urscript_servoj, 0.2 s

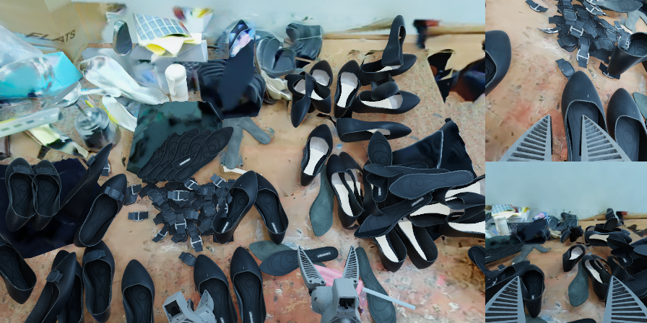R joints -144 5 8 -167 4 -25 7, 352 -260 227, 93 -1 -37, -2 -100 -2, 119. L joints 126 -5 31 -155 -29 46 55, 274 65 65, 59 -1 -81, 38 -88 29, 40. Camera 24 -43 1277, 49 -1 -87, -2 -100 1
servoj([-2.5051, 0.0901, 0.1322, -2.9152, 0.0727, -0.4374, 0.1218]) # right
rq_move(2) # right
servoj([2.2062, -0.0931, 0.5495, -2.7040, -0.5035, 0.8105, 0.9554]) # left
rq_move(170) # left

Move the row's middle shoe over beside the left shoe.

servoj([2.2062, -0.1625, 0.5298, -2.6076, -0.4103, 0.7650, 0.8423]) # left
rq_move(169) # left
